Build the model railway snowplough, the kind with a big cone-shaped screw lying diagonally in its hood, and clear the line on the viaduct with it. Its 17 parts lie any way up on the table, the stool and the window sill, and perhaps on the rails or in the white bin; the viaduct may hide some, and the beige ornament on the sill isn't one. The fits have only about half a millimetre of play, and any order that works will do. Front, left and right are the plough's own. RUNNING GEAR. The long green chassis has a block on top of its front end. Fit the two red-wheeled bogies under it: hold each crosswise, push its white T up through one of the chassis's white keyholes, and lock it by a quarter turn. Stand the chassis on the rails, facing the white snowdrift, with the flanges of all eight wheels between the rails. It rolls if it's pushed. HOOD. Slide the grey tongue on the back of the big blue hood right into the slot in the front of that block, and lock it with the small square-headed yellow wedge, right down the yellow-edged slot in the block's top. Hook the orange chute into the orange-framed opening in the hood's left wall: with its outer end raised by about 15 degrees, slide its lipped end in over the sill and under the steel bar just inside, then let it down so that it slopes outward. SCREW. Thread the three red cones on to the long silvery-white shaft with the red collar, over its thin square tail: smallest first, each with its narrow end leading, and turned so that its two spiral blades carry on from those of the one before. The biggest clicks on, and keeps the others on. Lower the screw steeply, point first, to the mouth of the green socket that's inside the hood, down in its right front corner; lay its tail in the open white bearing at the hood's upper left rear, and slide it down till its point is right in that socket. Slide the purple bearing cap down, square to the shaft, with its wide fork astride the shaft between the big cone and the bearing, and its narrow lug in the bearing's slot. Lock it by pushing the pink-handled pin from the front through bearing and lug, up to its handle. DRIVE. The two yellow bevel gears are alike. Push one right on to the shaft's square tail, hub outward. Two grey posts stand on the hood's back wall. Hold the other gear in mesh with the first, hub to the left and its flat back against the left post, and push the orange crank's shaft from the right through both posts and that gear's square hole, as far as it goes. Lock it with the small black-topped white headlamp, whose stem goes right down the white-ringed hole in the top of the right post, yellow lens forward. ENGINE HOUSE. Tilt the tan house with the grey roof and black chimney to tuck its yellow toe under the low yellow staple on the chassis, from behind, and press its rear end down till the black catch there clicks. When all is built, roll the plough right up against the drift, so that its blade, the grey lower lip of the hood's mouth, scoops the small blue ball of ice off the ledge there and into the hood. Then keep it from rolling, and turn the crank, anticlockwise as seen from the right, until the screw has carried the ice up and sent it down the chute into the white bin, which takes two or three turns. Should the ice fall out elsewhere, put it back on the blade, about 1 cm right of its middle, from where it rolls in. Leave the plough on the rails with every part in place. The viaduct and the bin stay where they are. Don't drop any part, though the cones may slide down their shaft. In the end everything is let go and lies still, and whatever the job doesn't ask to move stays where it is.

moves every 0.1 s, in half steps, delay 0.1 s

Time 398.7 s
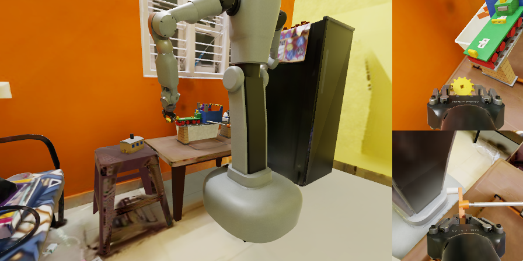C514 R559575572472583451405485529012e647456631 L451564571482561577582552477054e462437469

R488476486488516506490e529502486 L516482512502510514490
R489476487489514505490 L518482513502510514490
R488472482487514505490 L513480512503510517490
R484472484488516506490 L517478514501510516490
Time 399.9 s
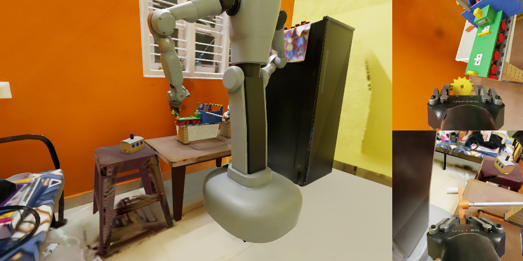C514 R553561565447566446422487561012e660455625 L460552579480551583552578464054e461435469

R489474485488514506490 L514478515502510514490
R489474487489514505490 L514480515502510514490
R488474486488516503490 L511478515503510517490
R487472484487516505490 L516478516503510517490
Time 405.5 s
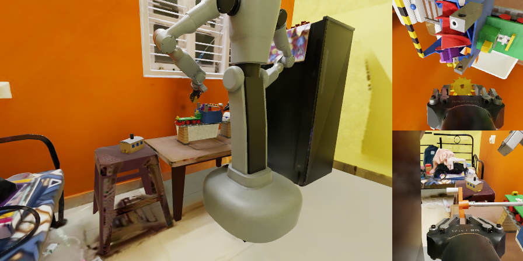C514 R545545558423544454449500586012e670456616 L498534625495560580426551457054e460449496

L507510500
L506510499
L504510501
L504512501
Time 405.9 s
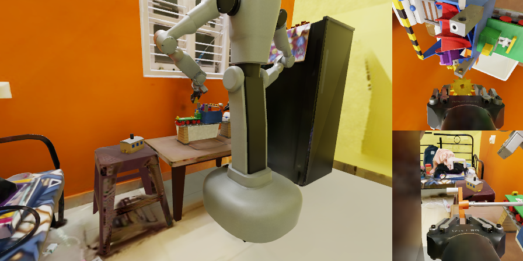C514 R545545558423544454449500586012e670456616 L499536625495560580426551457054e460450497

L504510501
L506512499
L507510500
L507510500
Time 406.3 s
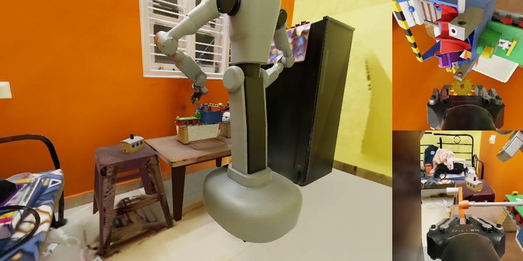C514 R545545558423544454449500586012e670456616 L500538625495560579426551456054e461451497

L503506500
hold
hold
hold
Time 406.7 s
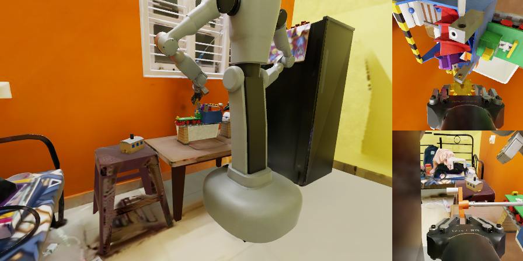C514 R545545558423544454449500586012e670456616 L500538625495561579426551456054e461452498

L503504502498500503490
L505508503495502504490
L507506505
L500506503
L504508501
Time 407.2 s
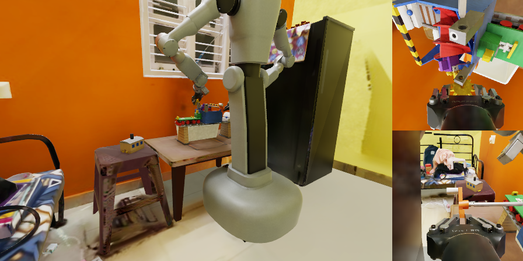C514 R545545558423544454449500586012e670456616 L501539625495562578425549456054e462452499

L506506502
L504506501
L504506501
L504508501
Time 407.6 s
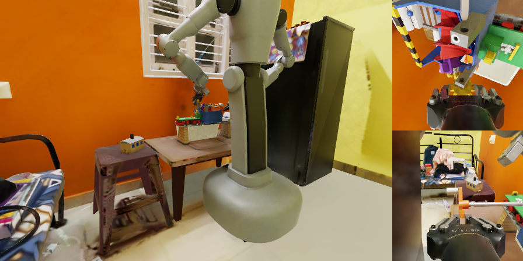C514 R545545558423544454449500586012e670456616 L502540626495562578425549456054e462453500

L504508501
L504508501
L504506501
L503504500
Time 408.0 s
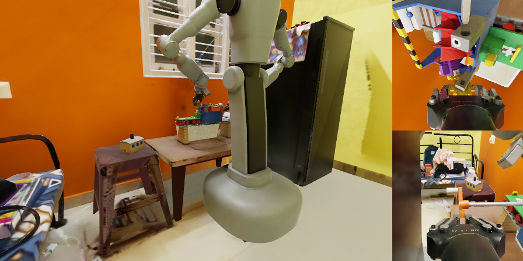C514 R545545558423544454449500586012e670456616 L503542626495562578425549456054e463454500

hold
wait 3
R495500507
R491500513501500498490
R490500515
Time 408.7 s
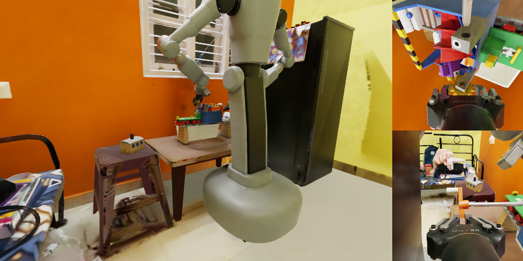C514 R544545558423544454449500586012e669456617 L503542626494562578425549456054e463455500

R491500513
R494500508
R496502512
R495502514
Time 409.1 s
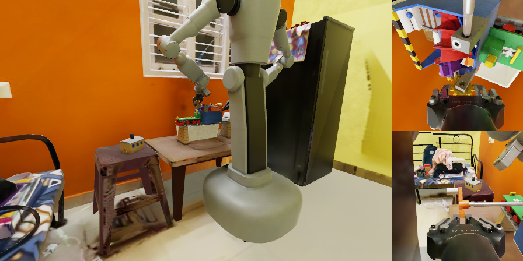C514 R543545560423545454449500586012e669456617 L503542626494562578425549456054e463455501

R494502515
R491502516
R490502517
R492502519
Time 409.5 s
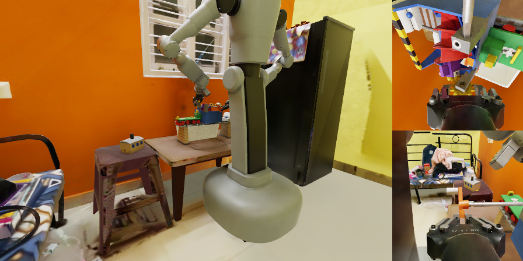C514 R542545563423545455449500586012e668456618 L503542626494562578425549456054e463455501

R492502519
R489502522
R489502522
R487502525
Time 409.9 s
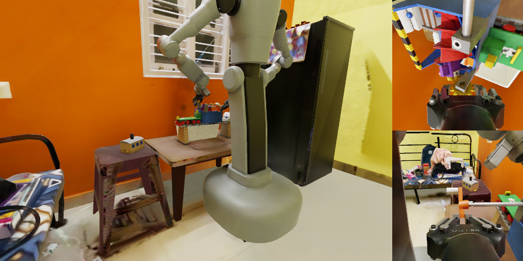C514 R540545566423545454449500586012e667456619 L503542626494562578425549456054e463455501

R486502527
R482500532
R482500532
R481502533
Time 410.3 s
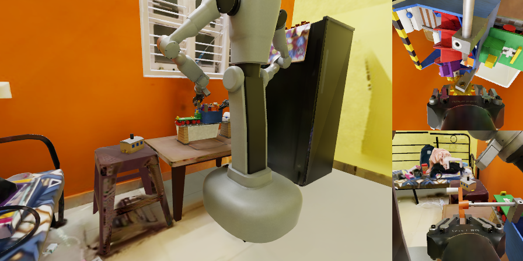C514 R537545571423545454449500586012e665456620 L503542626494562578425549456054e463455501

R481502533
R483502534
R483502534
R482502532
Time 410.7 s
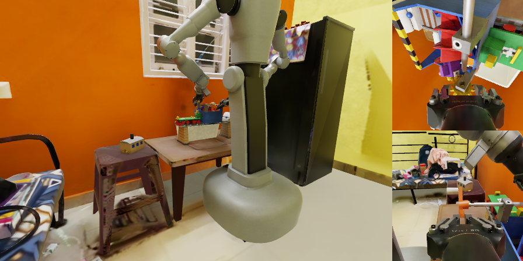C514 R533545576423545454449500586012e662457622 L503542626494562578425549456054e463455501

R485500528
R489500522
R494500515
R493502513
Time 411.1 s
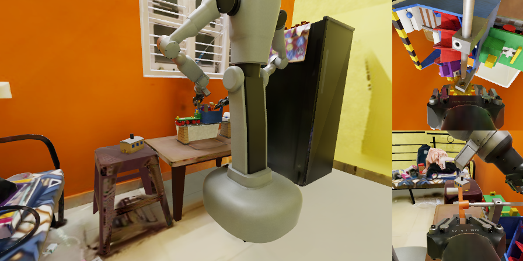C514 R531545581423545455449500586012e660457623 L503542626494562578425549456054e463455501

R492502514
R491500516
R493500517
R494500515
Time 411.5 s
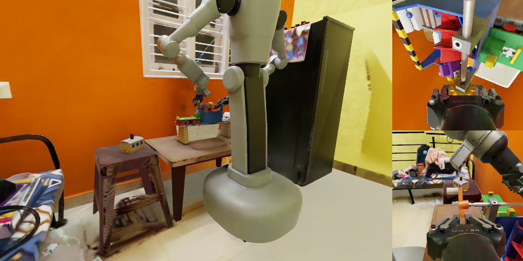C514 R530545583423545454449500586012e660457623 L503542626494562578425549456054e463455501

R495500511
R498502506
hold
hold
